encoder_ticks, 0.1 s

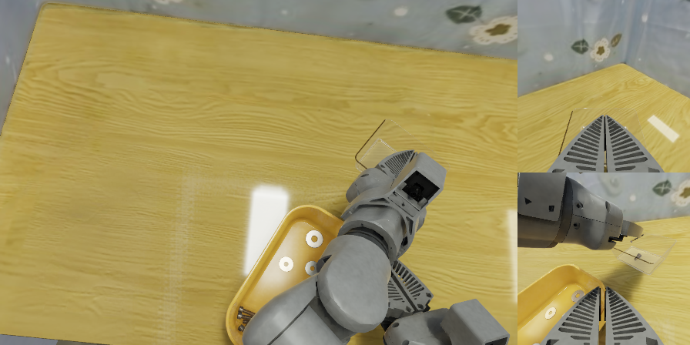R joints -124 2 -5 -158 5 -49 5, 376 -127 59, 81 22 -54, 11 -97 -23, 7. L joints 58 4 41 -118 -20 67 10, 521 -200 84, 61 -57 -55, -68 -73 0, 0. Camera 341 87 655, 28 -7 -96, -5 -100 6
638,2070,1992,256,2109,1494,2107,7,2708,2099,2514,701,1816,2815,2164,0

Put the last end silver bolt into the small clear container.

638,2070,1992,256,2109,1494,2107,2,2686,2095,2500,723,1805,2836,2154,0
